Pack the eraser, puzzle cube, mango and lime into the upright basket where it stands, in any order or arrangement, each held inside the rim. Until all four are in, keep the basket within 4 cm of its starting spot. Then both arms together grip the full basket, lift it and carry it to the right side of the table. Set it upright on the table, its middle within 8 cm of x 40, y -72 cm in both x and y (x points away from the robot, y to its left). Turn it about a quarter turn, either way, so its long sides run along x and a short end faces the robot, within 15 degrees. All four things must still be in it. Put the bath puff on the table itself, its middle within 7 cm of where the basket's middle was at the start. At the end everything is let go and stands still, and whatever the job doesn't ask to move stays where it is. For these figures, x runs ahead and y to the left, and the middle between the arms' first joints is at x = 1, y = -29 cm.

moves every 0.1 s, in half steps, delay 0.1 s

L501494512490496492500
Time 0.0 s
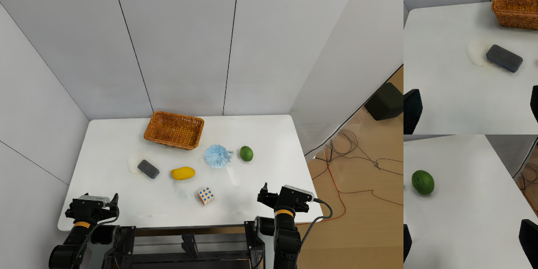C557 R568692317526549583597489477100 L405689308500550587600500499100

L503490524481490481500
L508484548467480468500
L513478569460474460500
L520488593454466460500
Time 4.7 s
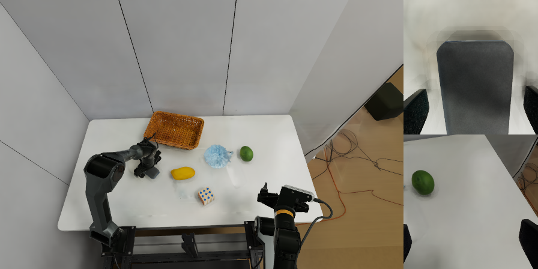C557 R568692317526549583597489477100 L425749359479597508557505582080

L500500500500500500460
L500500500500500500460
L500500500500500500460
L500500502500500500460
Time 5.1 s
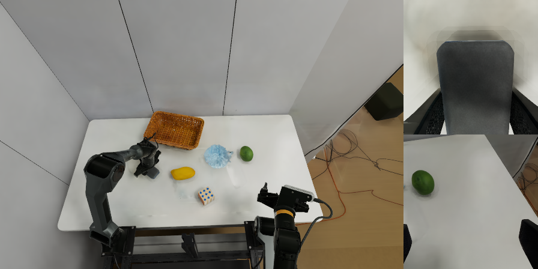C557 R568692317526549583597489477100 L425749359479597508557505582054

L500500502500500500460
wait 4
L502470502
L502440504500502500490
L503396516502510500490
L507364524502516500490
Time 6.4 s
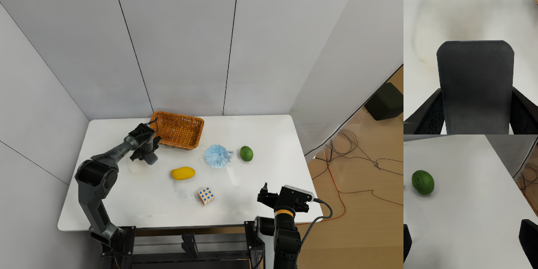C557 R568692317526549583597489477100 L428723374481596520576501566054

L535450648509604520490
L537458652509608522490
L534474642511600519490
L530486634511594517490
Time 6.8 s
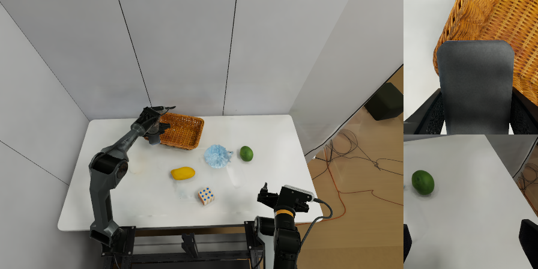C557 R568692317526549583597489477100 L435717400488593535599508513054

L523524601508572510490
L522554581504556506490
L520592551502534502490
L519616533500522500490
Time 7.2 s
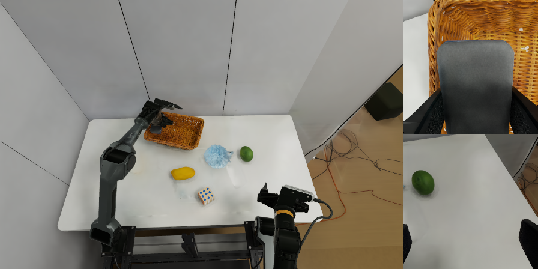C557 R568692317526549583597489477100 L437726414495592538597514479054

L515602521502512498490
L511584513502506498490
L508542508
L506510508
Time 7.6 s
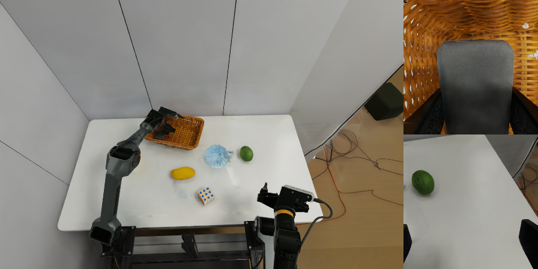C557 R568692317526549583597489477100 L439743415497593537596513475054

L504492508
L504494506
L502494504
L502494504
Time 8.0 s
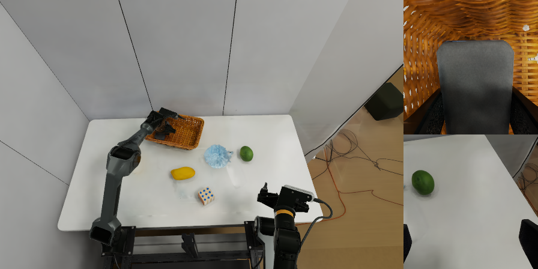C557 R568692317526549583597489477100 L439743416498592538596513475054

L502496502
L502496502
L500496500
hold
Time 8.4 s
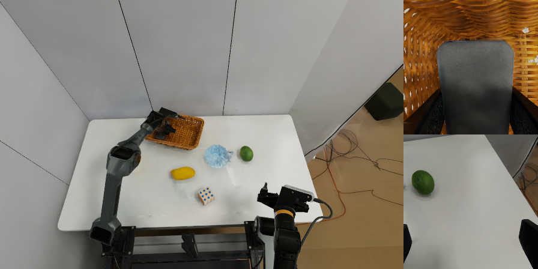C557 R568692317526549583597489477100 L439743416498592539596513475054

L500498500500500500514
L500498500500500500514
L500498500500500500512
hold
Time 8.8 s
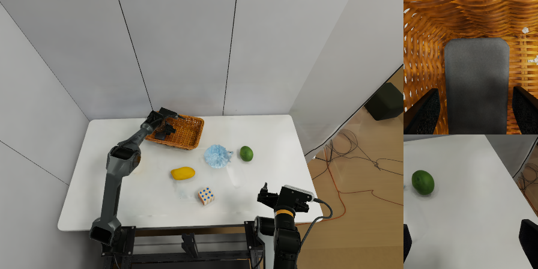C557 R568692317526549583597489477100 L439743416498592539596513475067

hold
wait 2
L502472494
L503446488500502500500
L507412472500508500500
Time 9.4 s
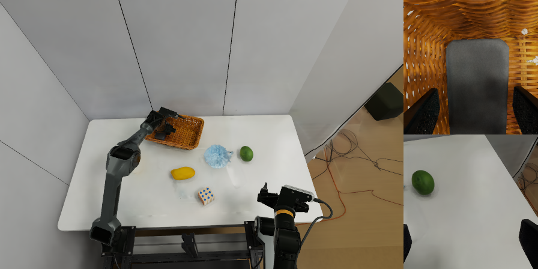C557 R568692317526549583597489477100 L439737416498592540596513475067

L510392458498514500500
L523410431496530500500
L536434410496542500500
L554474378498562500500
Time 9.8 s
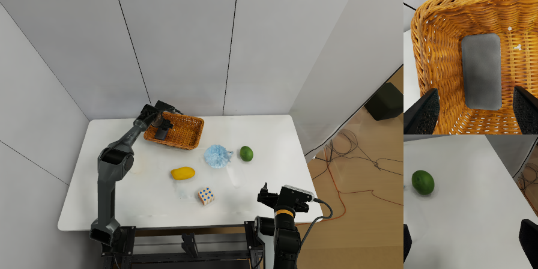C557 R568692317526549583597489477100 L440722408502591541593513465067

L566498361500576498500
L573512351504584496500
L575516349504588494500
L575518349506588494500
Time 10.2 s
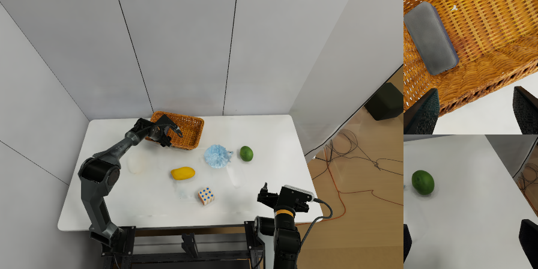C557 R568692317526549583597489477100 L450722381523591534565512425067

L573520347506588494500
L569528355504582494500
L564534363502578492500
L553536392502562494500
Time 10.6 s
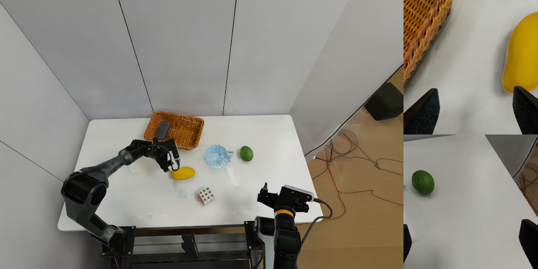C557 R568692317526549583597489477100 L460726357539590521526511404067

L540534418502546494500
L526522455502526496500
L515512479500512498500
L510504492
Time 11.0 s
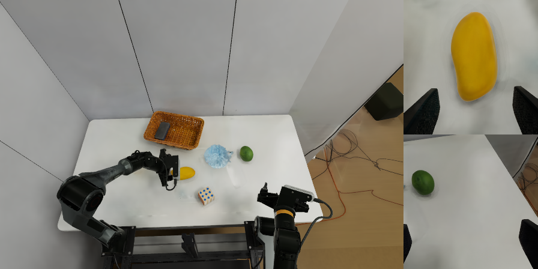C557 R568692317526549583597489477100 L464729350543589516511512401067

L506504494
L506504494
L506504494
L506504496
L504504496
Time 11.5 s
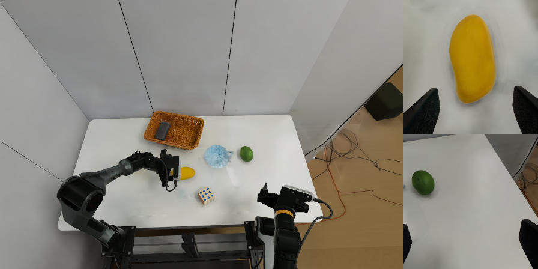C557 R568692317526549583597489477100 L465728349544589516511512401067

L502504498
L500504498
L498504498
hold
hold
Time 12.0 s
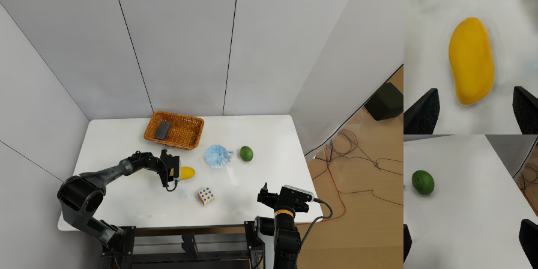C557 R568692317526549583597489477100 L465729349544588515511512401067

hold
hold
hold
hold
L508512506500498500525
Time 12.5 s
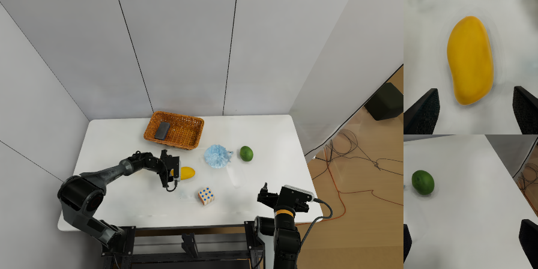C557 R568692317526549583597489477100 L465729349544589515511511401073

L514524511500496498525
L527544517500494498513
L535554522502492498500
L539562524502494500500
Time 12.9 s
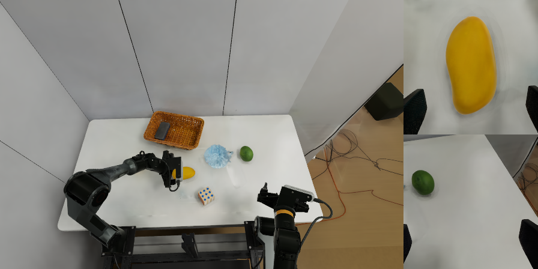C557 R568692317526549583597489477100 L468736351543589515514510401092

L539562528
L533548526
L529536523
L519516517
